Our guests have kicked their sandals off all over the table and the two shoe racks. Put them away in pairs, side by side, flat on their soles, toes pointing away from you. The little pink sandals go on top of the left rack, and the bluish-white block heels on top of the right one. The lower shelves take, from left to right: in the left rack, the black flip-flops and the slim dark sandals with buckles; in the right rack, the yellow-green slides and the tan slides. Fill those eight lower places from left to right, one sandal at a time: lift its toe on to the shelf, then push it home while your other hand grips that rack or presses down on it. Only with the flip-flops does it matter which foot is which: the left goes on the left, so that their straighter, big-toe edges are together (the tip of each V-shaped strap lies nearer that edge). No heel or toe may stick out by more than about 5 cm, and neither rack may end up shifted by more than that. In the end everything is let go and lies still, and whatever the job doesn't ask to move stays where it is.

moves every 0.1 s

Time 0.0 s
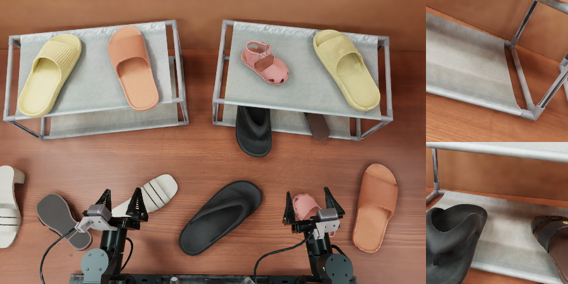C574 R561699276488508599599499513094 L441701276508510599591459497093

R490503497498493496500 L493492498500501507500
R480506494495487492500 L485484496499502513500
R472504494494481489500 L484473496502502521500
R469497494495478488500 L491463496505504526500
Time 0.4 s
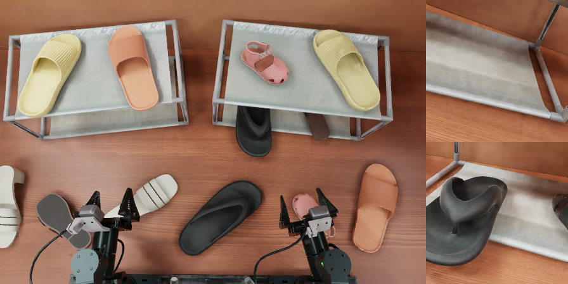C574 R556705275478519596597496523094 L435698276503512599595470501093

R467491496495476488500 L495467496505504529500
R467488498496475488500 L491469496504502530500
R467488500496474489500 L494477498503502522500
R468488502496473489500 L498484499502502515500
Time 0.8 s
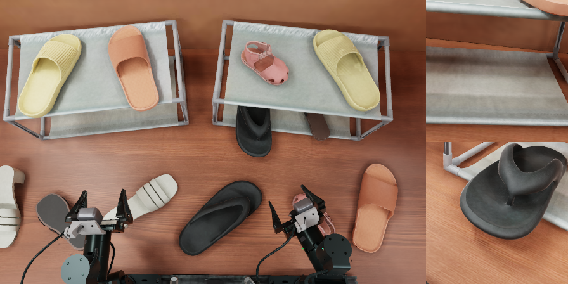C574 R548708275461535585589491545094 L432692275501509600600492500093

R468487504498473490500 L502490500501503508500
R468486505499472491500 L501490500502502505500
R468488504499472491500 L500490499502501504500
R468487504500472491500 L500490499502500503500
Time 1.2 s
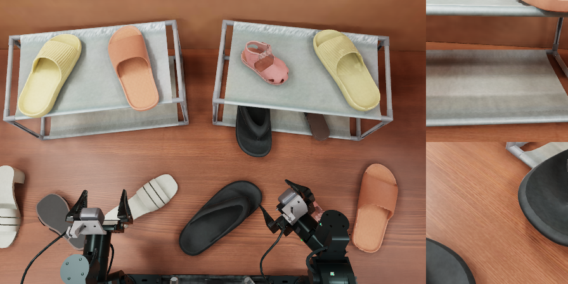C574 R540710277445548568574490567094 L432691275502509600600497498093

R468488501501472491500 L500490500502500502500
R469487500502473491500 L500494500
R469486497504473491500 L500497500
R469485495504473492500
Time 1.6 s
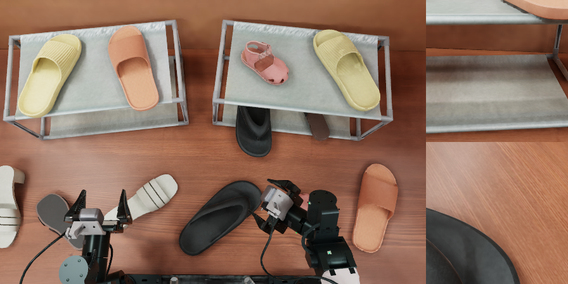C574 R531712275435560547553491585094 L432690274502508600600498498093

R470485492504473492500
R470484492505473492500
R470485492506473492500
R471487492505473492500
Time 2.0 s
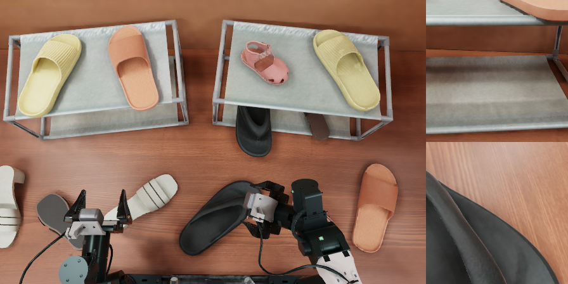C574 R522712270431568525527491596094 L432690274502508600600498498093

R471489492505474492500
R471490493505475492500
R472491493505475492500
R473492493504476492500
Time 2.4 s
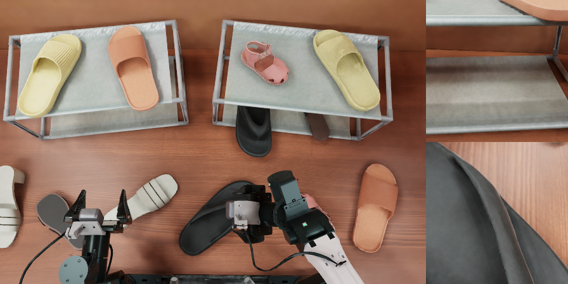C574 R513713265435576504499494600094 L432689274502508600600498498093

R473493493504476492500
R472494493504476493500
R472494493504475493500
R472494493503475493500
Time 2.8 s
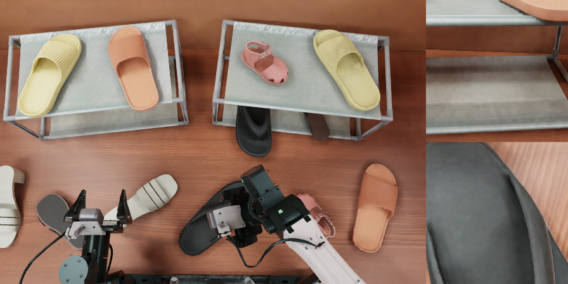C574 R505713260445582485473499596094 L432689274502508600600498498093

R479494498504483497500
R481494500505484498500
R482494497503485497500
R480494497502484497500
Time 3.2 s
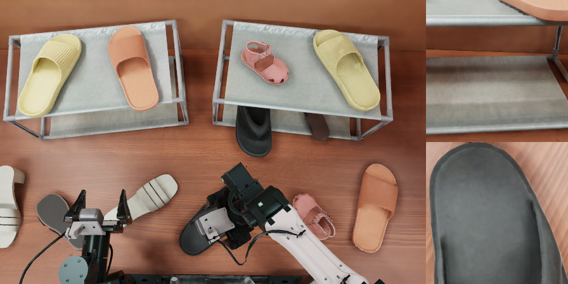C574 R500714257453585476456501590094 L432689274502508600600498498093

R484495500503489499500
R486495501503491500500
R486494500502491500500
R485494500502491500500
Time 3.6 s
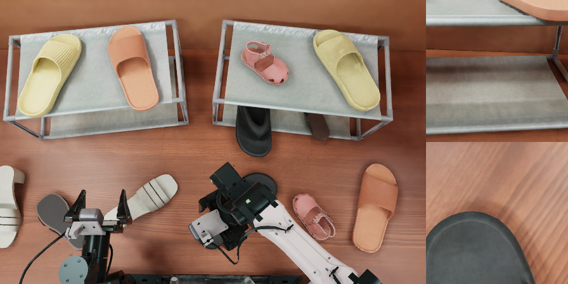C574 R497714256458586472448503586094 L432689274502508600600498498093

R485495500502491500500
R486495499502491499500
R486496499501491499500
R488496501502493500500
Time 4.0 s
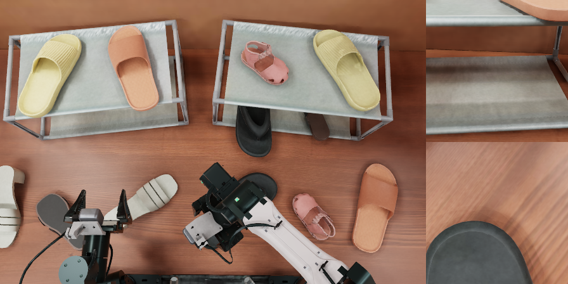C574 R495714255463587468442505581094 L432689274502508600600498498093

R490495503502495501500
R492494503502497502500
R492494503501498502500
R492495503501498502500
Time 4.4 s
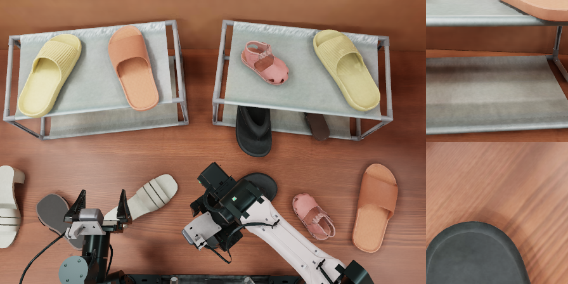C574 R494714255464588468440505580094 L432689274502508600600498498093

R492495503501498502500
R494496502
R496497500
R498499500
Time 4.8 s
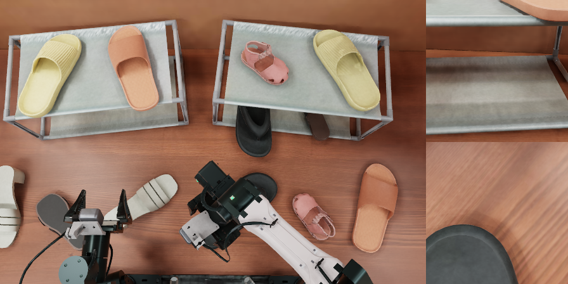C574 R493713255463588469439503579094 L432689274502508600600498498093

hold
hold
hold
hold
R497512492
